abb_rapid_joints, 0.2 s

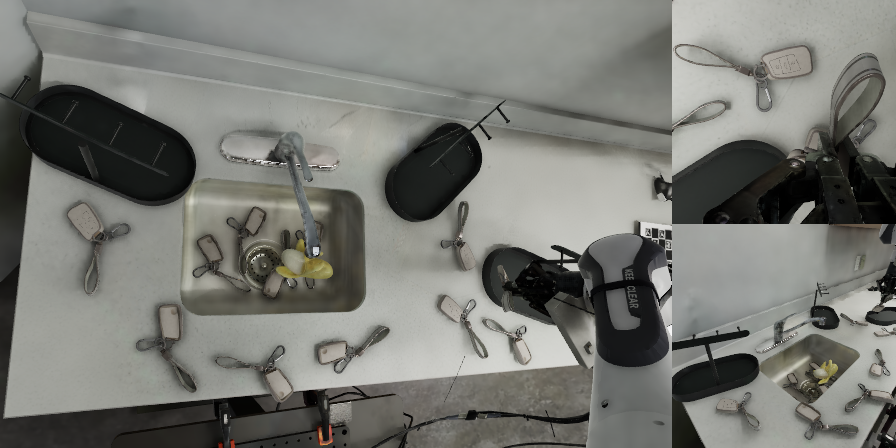R joints -10 26 -45 -104 30 115 -17, 429 -442 322, 7 15 -99, 78 61 15, 9. Camera 441 204 1018, 15 -36 -92, -4 -93 36
MoveAbsJ [-9.6,26.3,-44.9,-103.9,30.2,115.1,-16.7], vmax, fine, tool0;
g_MoveTo 9.2;

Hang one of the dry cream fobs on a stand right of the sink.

MoveAbsJ [-7.2,33.5,-51.2,-99.8,29.6,119.6,15.6], vmax, fine, tool0;
g_MoveTo 0.0;
